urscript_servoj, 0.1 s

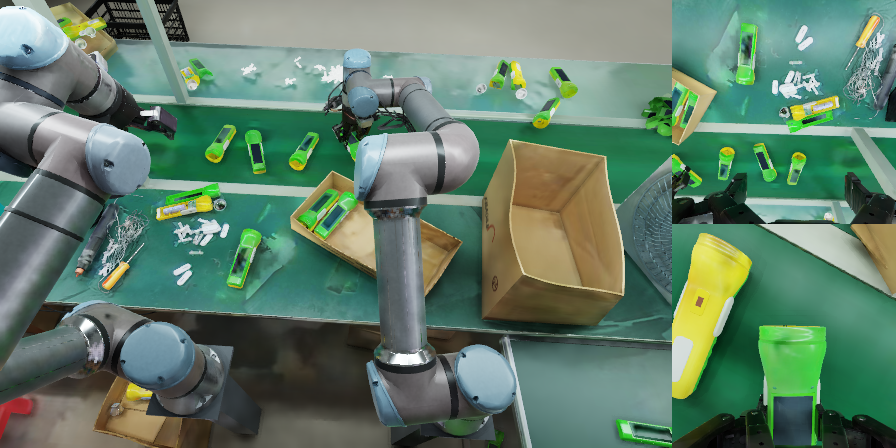R joints 99 -38 56 -107 -90 -18, 772 -36 48, 0 1 -100, -47 88 1, 40. L joints 73 -126 112 -102 -82 -16, 372 370 420, 46 1 -89, -3 100 0, 88. Camera -176 -35 936, 57 3 -82, 7 -100 1
servoj([1.7355, -0.6621, 0.9752, -1.8681, -1.5672, -0.3063]) # right
rq_move(139) # right
servoj([1.2725, -2.1932, 1.9506, -1.7732, -1.4276, -0.2800]) # left
rq_move(0) # left

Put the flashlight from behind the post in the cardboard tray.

servoj([1.7369, -0.6936, 0.9777, -1.8458, -1.5672, -0.3051]) # right
rq_move(254) # right
